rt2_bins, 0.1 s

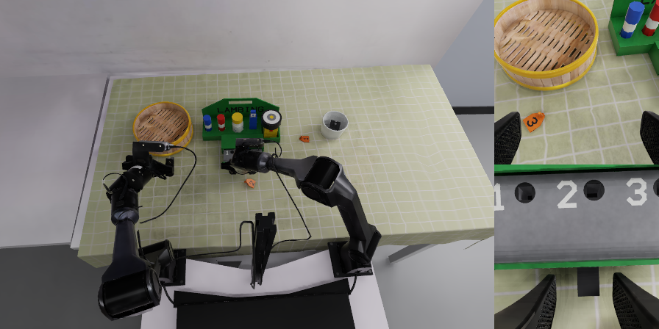R 321 40 27, 35 -1 -94, -3 -100 0, 41. L 277 304 188, 74 -10 -67, -14 -99 -1, 88. Camera -196 48 991, 48 -2 -88, -5 -100 0

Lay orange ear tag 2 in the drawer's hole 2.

0 128 128 128 128 128 128 109 128 128 128 128 128 128 26
